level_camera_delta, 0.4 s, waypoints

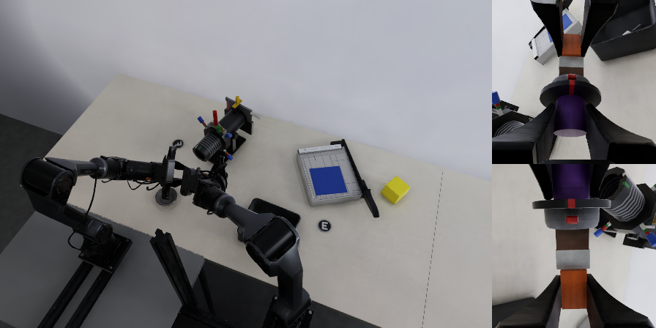R -83 985 629, 6 78 62, 17 -62 77, 22. L -175 989 652, 86 47 19, -17 62 -77, 28. Camera 1154, 0 82 58, 100 0 0

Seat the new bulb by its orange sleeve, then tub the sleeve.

R527495491499504495478 L500499500500500500472
